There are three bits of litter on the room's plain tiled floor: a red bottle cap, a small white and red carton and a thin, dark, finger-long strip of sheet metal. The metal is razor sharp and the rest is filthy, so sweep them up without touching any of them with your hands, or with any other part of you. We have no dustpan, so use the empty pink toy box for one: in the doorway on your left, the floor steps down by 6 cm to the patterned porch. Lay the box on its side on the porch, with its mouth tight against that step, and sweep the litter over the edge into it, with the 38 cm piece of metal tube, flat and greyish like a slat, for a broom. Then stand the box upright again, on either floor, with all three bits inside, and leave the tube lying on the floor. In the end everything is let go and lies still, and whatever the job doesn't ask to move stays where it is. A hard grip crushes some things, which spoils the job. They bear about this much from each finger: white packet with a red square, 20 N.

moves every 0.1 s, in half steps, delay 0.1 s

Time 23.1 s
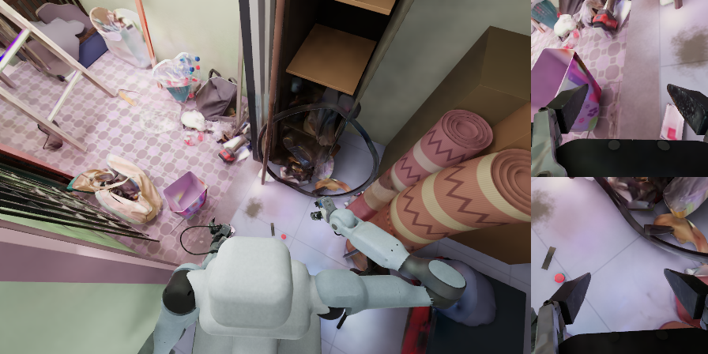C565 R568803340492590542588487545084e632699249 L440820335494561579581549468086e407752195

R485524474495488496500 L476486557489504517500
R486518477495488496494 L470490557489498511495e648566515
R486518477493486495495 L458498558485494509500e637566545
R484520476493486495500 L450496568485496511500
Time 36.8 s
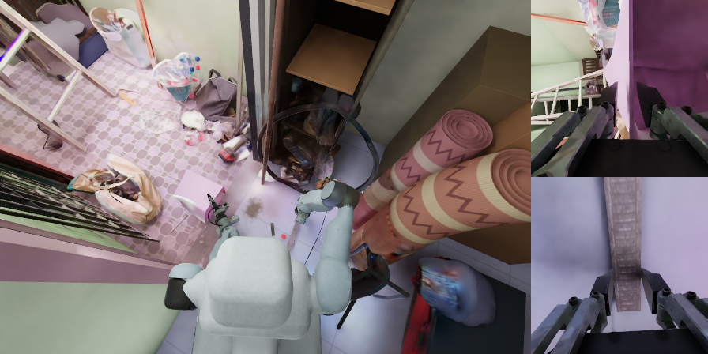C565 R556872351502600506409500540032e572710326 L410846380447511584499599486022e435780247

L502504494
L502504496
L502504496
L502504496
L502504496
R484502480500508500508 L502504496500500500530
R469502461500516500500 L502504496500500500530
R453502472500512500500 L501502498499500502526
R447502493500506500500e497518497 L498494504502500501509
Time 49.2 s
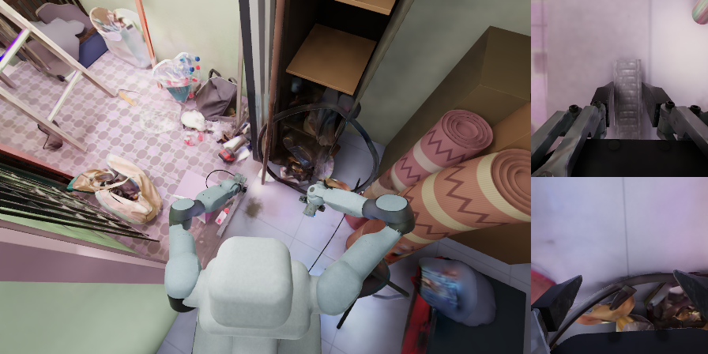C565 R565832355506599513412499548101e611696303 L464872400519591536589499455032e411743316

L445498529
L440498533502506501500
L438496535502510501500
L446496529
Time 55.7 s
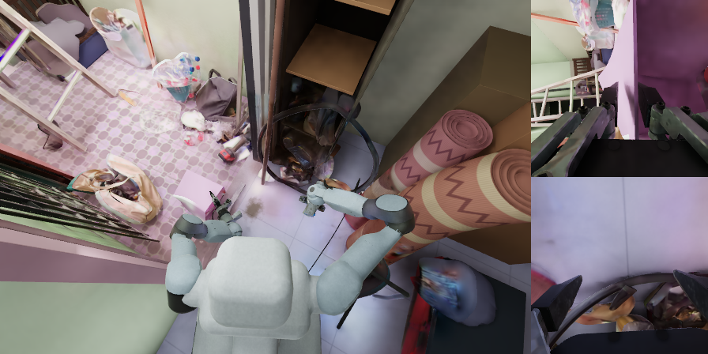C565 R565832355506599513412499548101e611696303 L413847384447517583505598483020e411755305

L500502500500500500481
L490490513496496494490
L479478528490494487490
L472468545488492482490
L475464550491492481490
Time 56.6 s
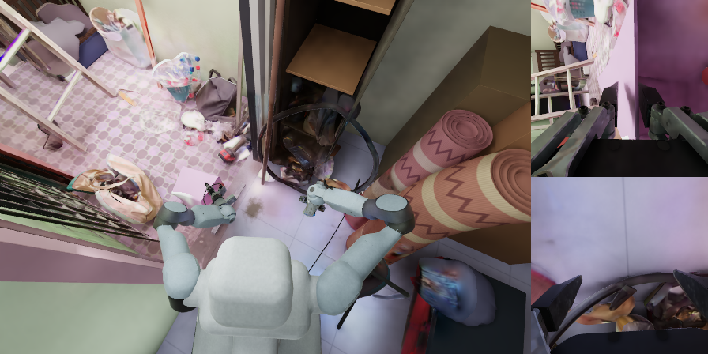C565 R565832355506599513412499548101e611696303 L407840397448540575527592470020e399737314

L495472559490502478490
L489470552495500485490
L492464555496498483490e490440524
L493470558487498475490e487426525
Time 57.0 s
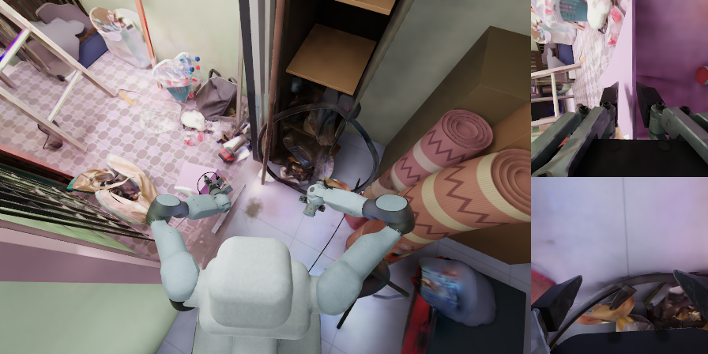C565 R565832355506599513412499548101e611696303 L407837406454552573539585464020e395727318

L480456568486494470490
L478452567486492470490
L479454565487492469490
L476450568489492469490
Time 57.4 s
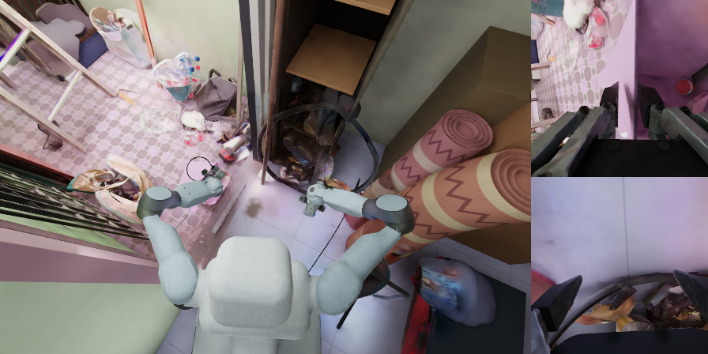C565 R565832355506599513412499548101e611696303 L406834415466570562557568455019e392714321

L472456562489492469490e498446510
L472462556486490470490e505454513
L469472543487492473490
L467482532489490469490
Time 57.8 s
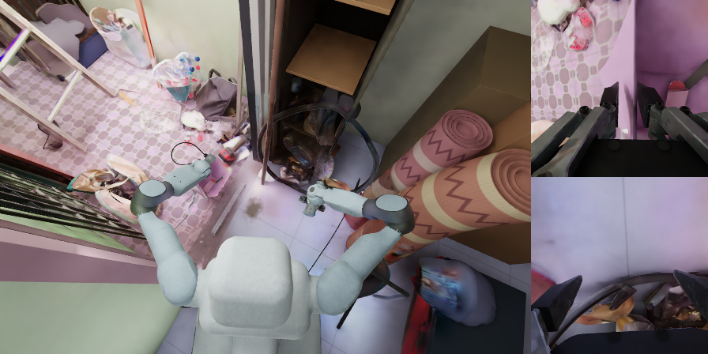C565 R565832355506599513412499548101e611696303 L404829424482584551574546450019e391706322

L467498512490490468490
L465506505489490469490
L467516497487490469490
L467518495487490469490
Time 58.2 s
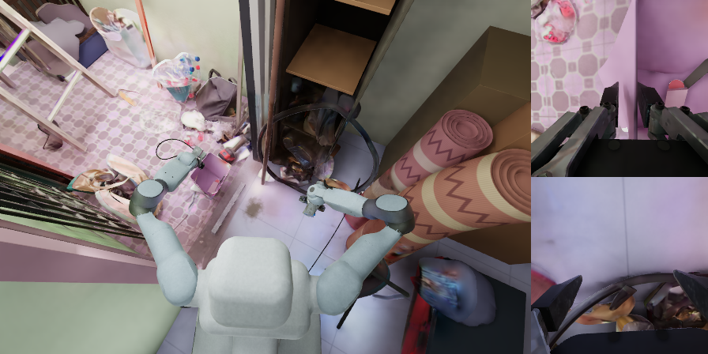C565 R565832355506599513412499548101e611696303 L401831423501591541584521451019e390707321

L469516496489490469490
L469514496490490472490
L473508502494492482490
L479508509499494491490
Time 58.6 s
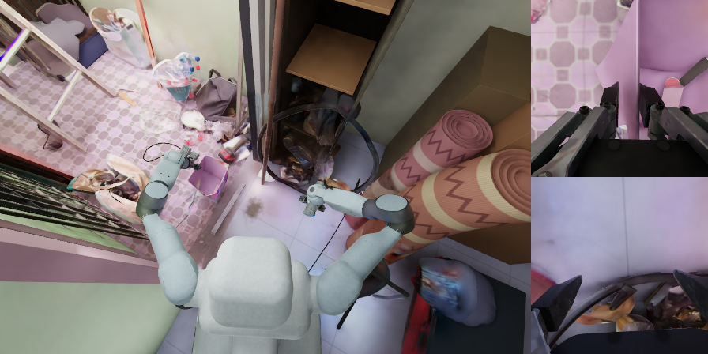C565 R565832355506599513412499548101e611696303 L397835420519593532589498454019e393714321

L490508509500498494490
L496510505
L493510506501498498490
L491510505499496497490
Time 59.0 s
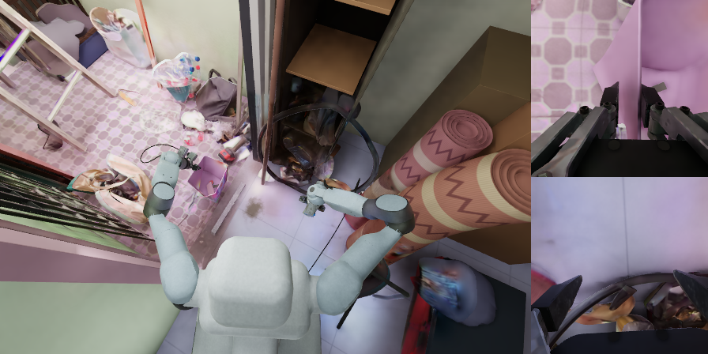C565 R565832355506599513412499548101e611696303 L396838421522592532589494455019e397719322

L493514501
L494514500499498497490
L494510498
L494506498
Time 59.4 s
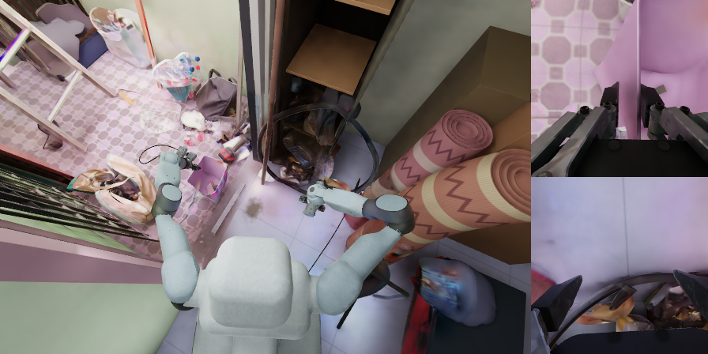C565 R565832355506599513412499548101e611696303 L395839421524592531590492457019e402724323

L499504497
L501504498
L503504499
L503504499
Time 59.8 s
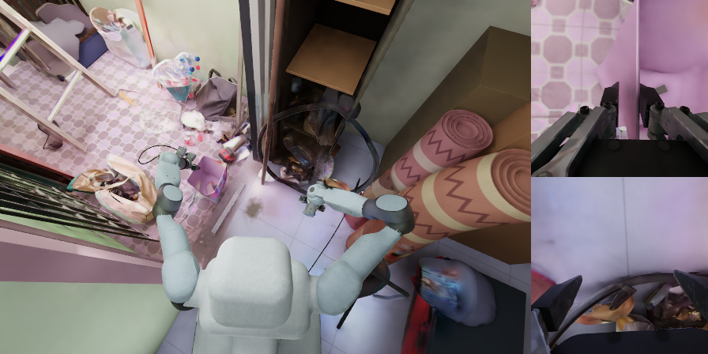C565 R565832355506599513412499548101e611696303 L395839421524592532590492457019e402725323

L503504499
L503504497
L503504497
L503504497
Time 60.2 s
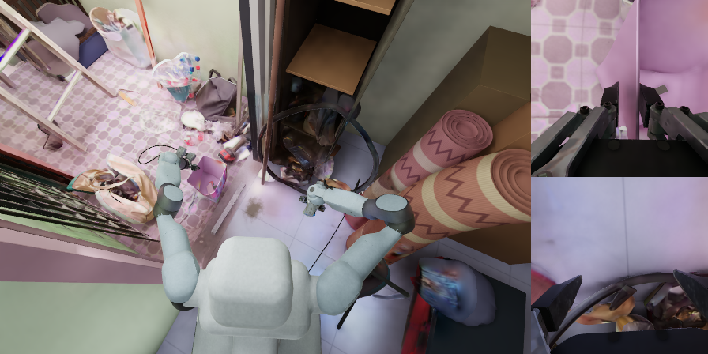C565 R565832355506599513412499548101e611696303 L395839421524592532590492457019e403725323

L503504497
L503504497
L503504497500500500539
L503504497500500500539
L505502498500502500533
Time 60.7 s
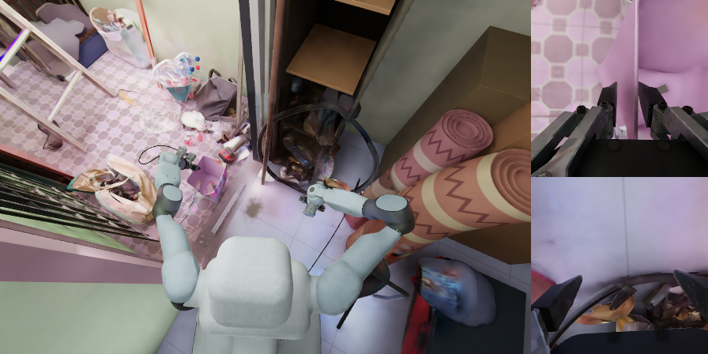C565 R565832355506599513412499548101e611696303 L395840421523592532590492457032e402725323

L498496504500500500514
L497496503
L494500500
L494502498
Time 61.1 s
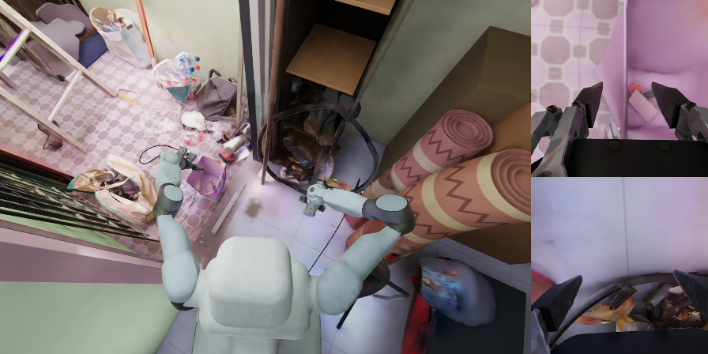C565 R565832355506599513412499548101e611696303 L396840421524592531590492457056e403725323

hold
L506458511
L512418518
L533392525503502499518
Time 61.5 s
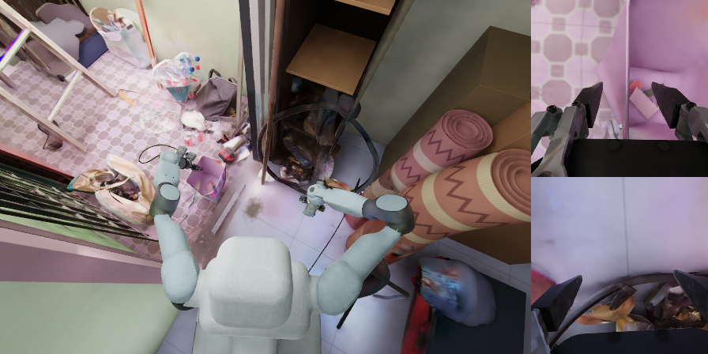C565 R565832355506599513412499548101e611696303 L395836422522592531590492458056e399721323

L558402518502502496518
L582414506500504496540
L586416506499504497531
L559446505501502498521
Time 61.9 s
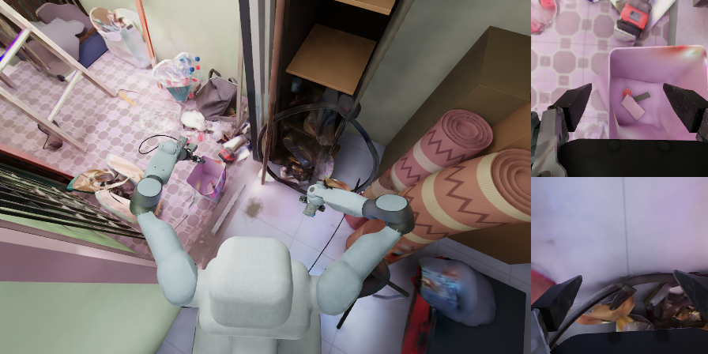C565 R565832355506599513412499548101e611696303 L403817424522592531590493458088e390704322

L529478503502502496506
hold
hold
hold
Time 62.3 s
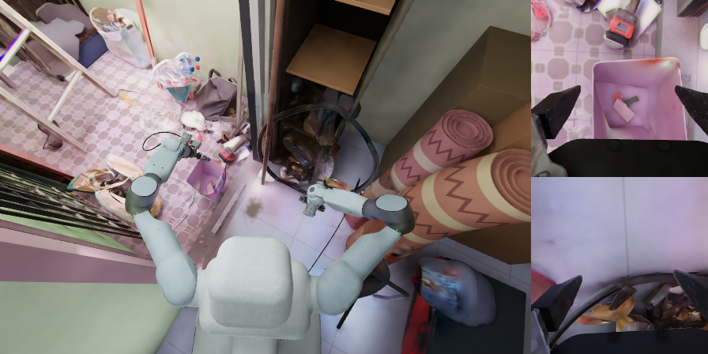C565 R565832355506599513412499548101e611696303 L409812425524592531590491457101e389700321

hold
hold
hold
hold
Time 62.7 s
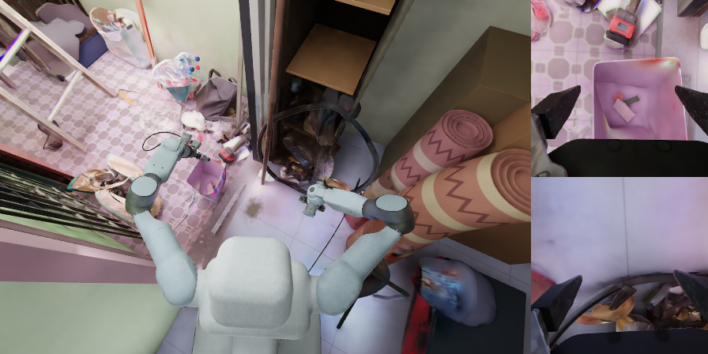C565 R565832355506599513412499548101e611696303 L409813425524592531590491457101e389700321

hold
hold
hold
hold
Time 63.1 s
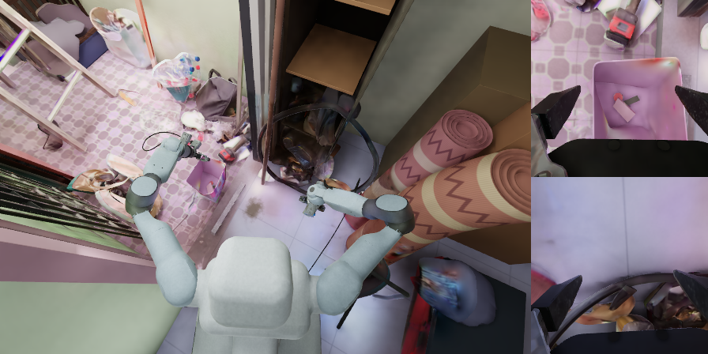C565 R565832355506599513412499548101e611696303 L409813425524592531590491457101e389700321

hold
hold
hold
hold
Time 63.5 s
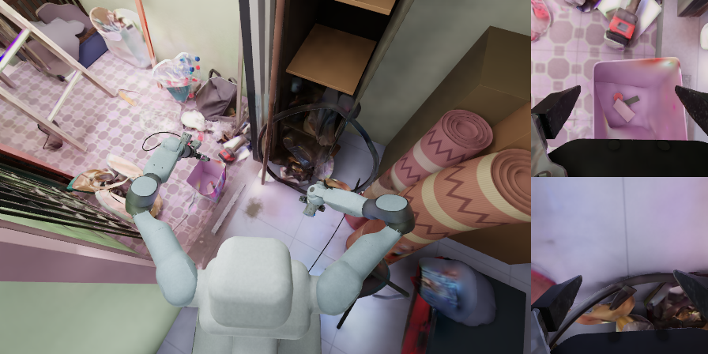C565 R565832355506599513412499548101e611696303 L409813425524592531590491457101e389700321

done
